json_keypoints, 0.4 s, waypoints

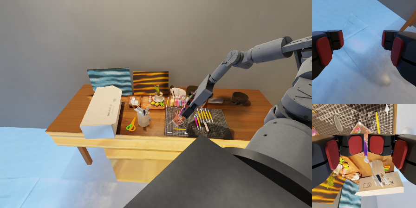R 525 -675 116, 37 17 -91, -41 91 1, 2. L 702 411 -63, 73 0 -68, 2 -100 2, 106. Base. Head -43 39. Camera 116 -39 790, 57 -53 -63, -68 -73 0
{"right": {"points": [481.5, -695.6, 225.8, 529.9, -685.0, 115.9, 521.0, -665.2, 116.1]}, "left": {"points": [614.3, 410.9, 19.3, 703.2, 348.2, -61.7, 700.7, 474.2, -63.9]}, "base": [0.0, 0.0, 0.000], "head": [-0.750, 0.680]}

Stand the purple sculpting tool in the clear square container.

{"right": {"points": [484.2, -694.7, 228.3, 532.9, -682.9, 118.8, 524.8, -664.7, 118.9]}, "left": {"points": [614.4, 410.9, 19.2, 703.2, 348.2, -61.8, 700.8, 474.1, -64.0]}}
